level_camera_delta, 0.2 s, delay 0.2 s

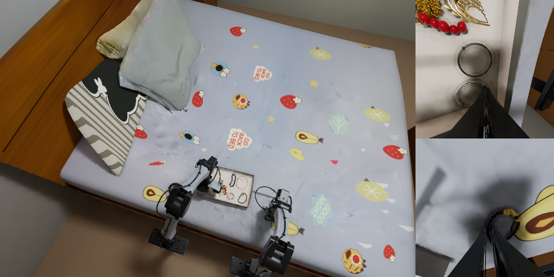R 349 1333 171, 1 100 4, 50 3 -87, 13. L -20 1325 296, -2 95 -31, -25 -30 -92, 3. Camera 1375, 0 90 43, 100 0 0

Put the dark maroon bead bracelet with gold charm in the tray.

R500500500500500500499 L499502499500500500497
